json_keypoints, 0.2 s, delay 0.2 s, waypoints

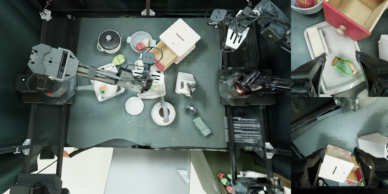R 130 -330 251, 2 2 -100, -91 42 -1, 60. L 49 -18 94, 53 -18 -83, -17 -98 10, 57. Camera -230 1 946, 18 1 -98, 1 -100 -1
{"right": {"points": [126.9, -333.1, 370.7, 165.7, -347.1, 251.1, 93.3, -313.2, 250.3]}, "left": {"points": [-14.0, 4.1, 193.9, 42.6, -55.4, 98.3, 55.9, 19.8, 90.3]}}

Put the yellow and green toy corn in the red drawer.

{"right": {"points": [116.1, -340.2, 370.8, 153.6, -354.8, 250.9, 80.2, -322.8, 250.8]}, "left": {"points": [-22.6, -8.7, 190.9, 37.7, -60.8, 93.1, 41.8, 16.6, 85.3]}}
